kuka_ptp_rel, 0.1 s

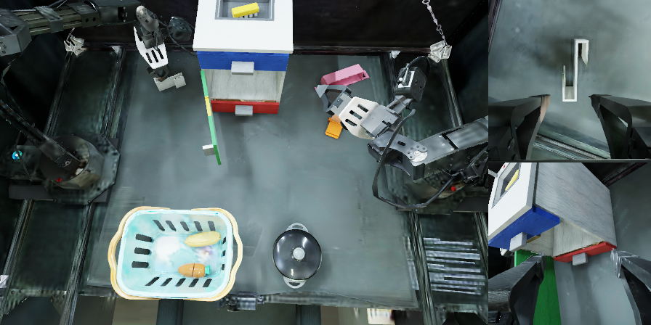R joints 21 -22 40 -69 78 155, 92 -160 261, 82 41 -41, 2 -73 -69, 64. L joints 55 6 23 0 60 27, 284 278 76, 0 0 -100, -89 -46 0, 45. Camera -244 3 777, 34 2 -94, 3 -100 -1

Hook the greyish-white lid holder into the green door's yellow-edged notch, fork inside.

R: GRIP(63.7)
L: PTP_REL {A1 -0.03, A2 0.49, A3 0.51, A4 0.01, A5 -0.99, A6 -0.01}
L: GRIP(45.8)
